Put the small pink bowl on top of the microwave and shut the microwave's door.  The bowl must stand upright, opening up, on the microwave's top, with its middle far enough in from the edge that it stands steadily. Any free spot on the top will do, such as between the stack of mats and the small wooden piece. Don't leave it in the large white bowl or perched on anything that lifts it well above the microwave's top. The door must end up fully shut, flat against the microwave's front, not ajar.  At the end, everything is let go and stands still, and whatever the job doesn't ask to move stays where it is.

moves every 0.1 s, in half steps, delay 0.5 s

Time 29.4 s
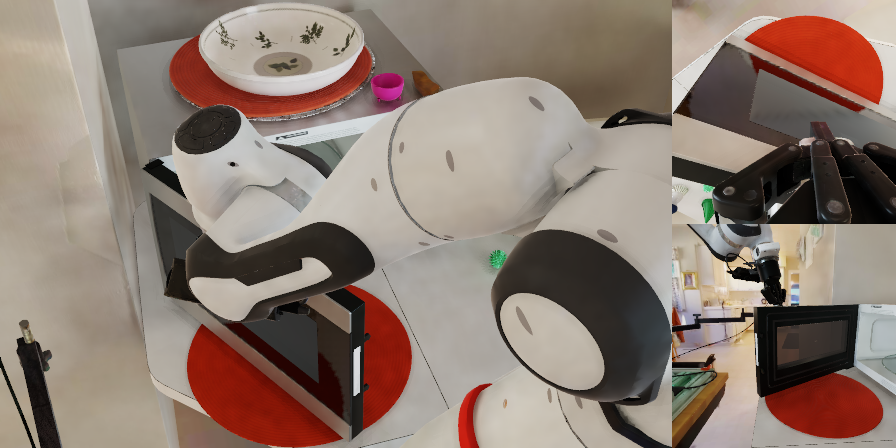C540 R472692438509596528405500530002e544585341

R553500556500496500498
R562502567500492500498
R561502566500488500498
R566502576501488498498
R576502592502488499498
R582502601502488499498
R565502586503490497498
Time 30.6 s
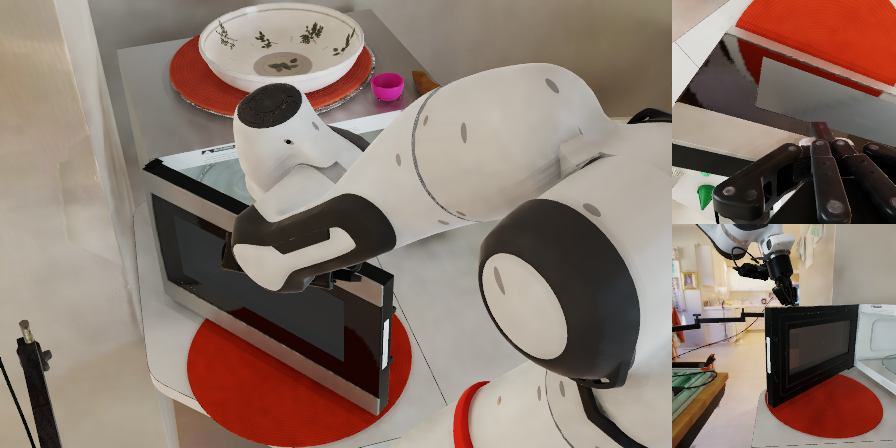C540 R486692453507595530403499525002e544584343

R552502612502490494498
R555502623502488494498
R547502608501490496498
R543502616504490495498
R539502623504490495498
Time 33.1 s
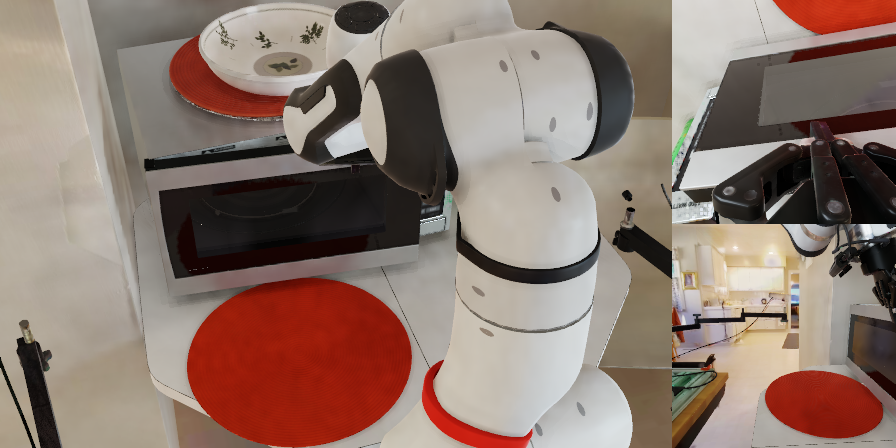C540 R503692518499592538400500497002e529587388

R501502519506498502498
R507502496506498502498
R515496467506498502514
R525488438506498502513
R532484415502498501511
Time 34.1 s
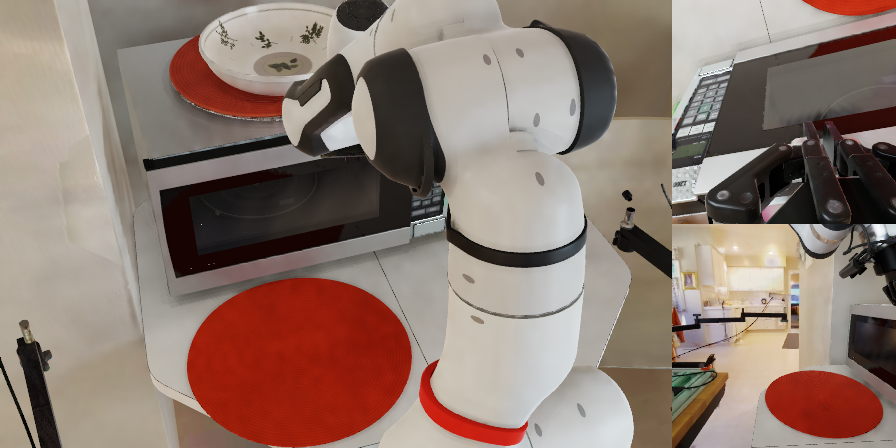C540 R503692523497591542400500494014e528588390

R519480439494502500540
R513502462492502498535
R510514478492502498526
R508516486492502498517
R507514489492502498508
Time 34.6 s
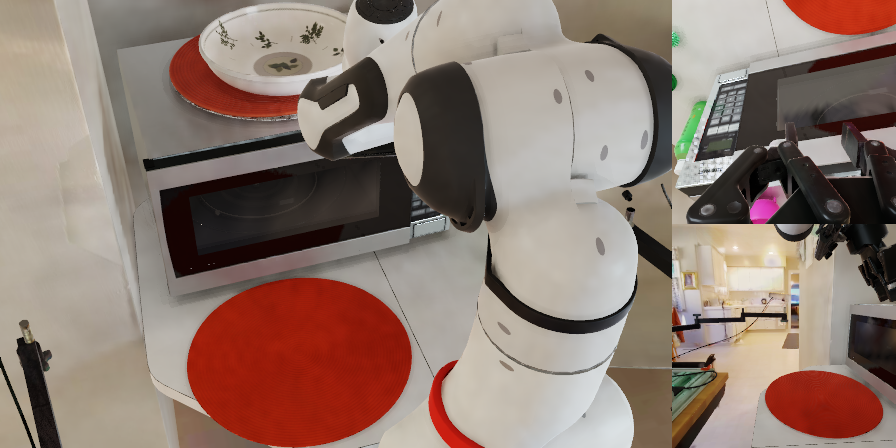C540 R508679508496590544400500492049e535583373

R506510493
R505506497
hold
hold
R497498503
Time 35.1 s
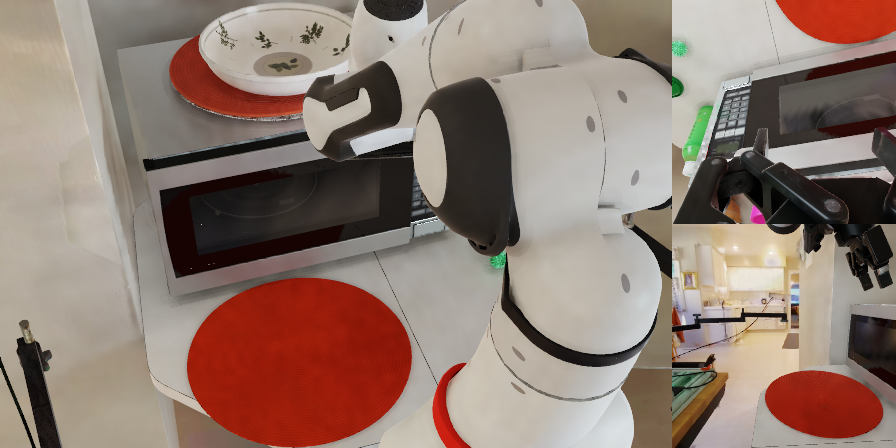C540 R509677502496590543400499493088e538582366

R497498503
R497498503
R497498503
R497498503
R497498503
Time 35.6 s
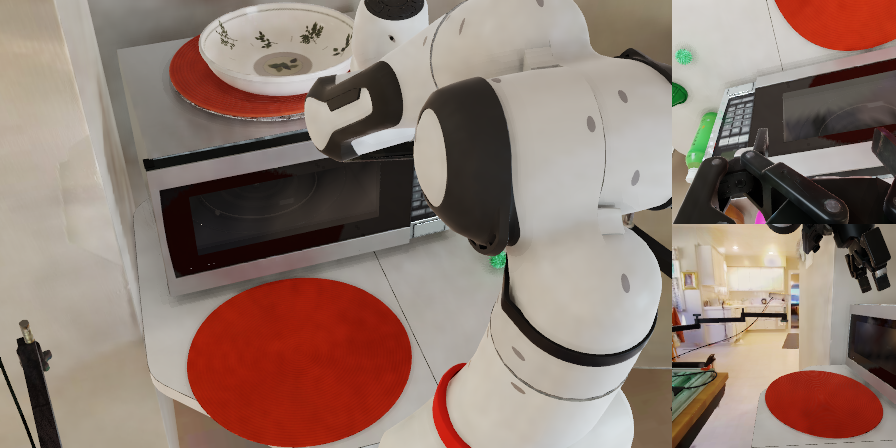C540 R510678501497591541400500493088e538582366

hold
hold
hold
hold
hold
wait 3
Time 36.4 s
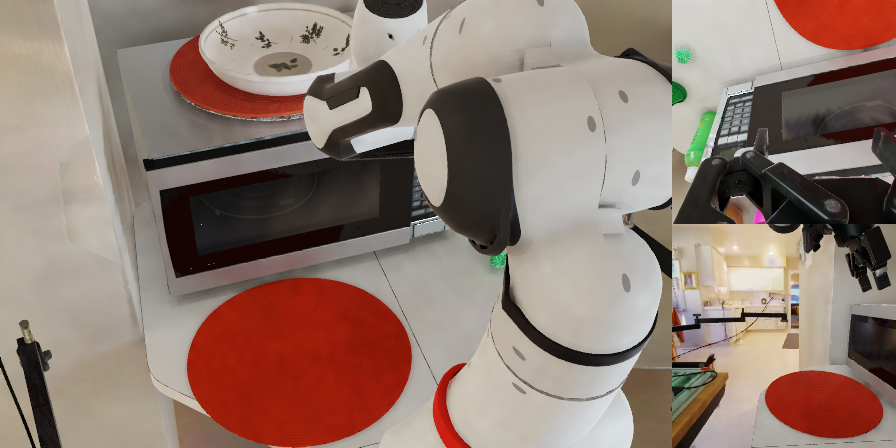C540 R510678501497591541400500493088e538582366

hold
hold
hold
hold
hold
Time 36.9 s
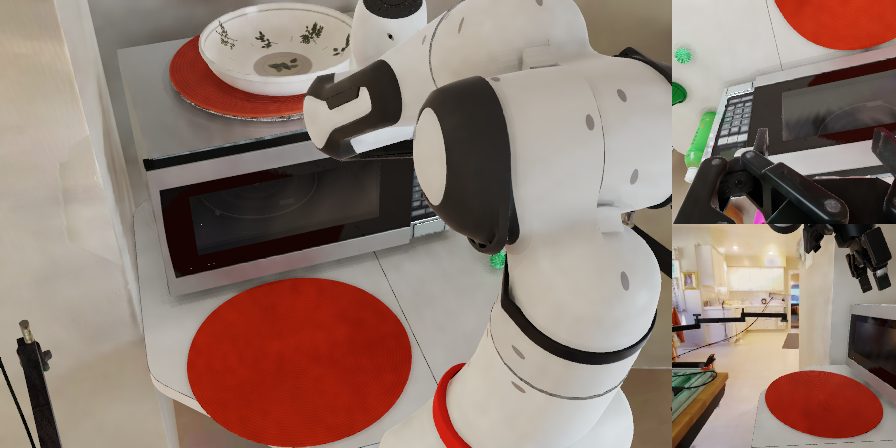C540 R510678501497591541400500493088e538582366

hold
hold
hold
hold
hold
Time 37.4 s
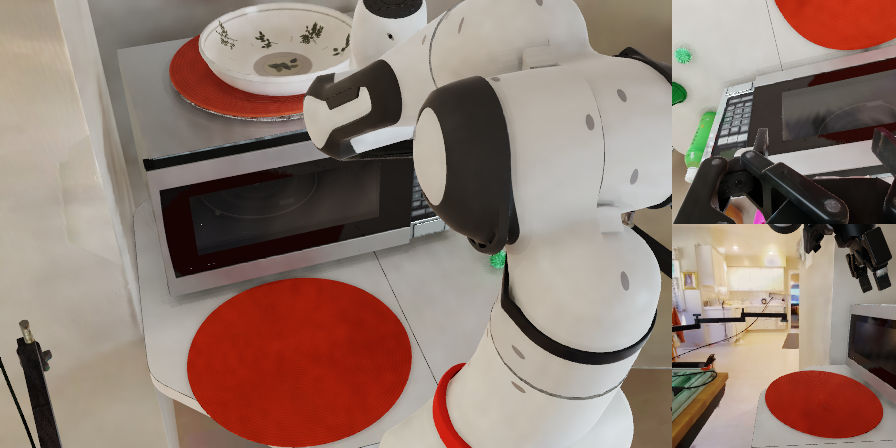C540 R510678501497591541400500493088e538582366

done
